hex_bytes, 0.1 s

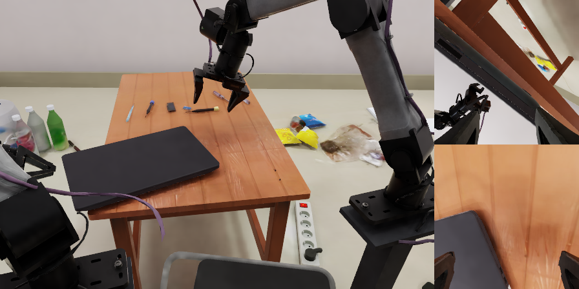R -6 372 785, -32 95 1, 94 32 15, 89. L -359 433 572, 86 39 32, -51 65 57, 45. Camera 465, 1 54 84, 100 -1 0

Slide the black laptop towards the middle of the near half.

81680082176C8368210057E080E80A7A38939427B5
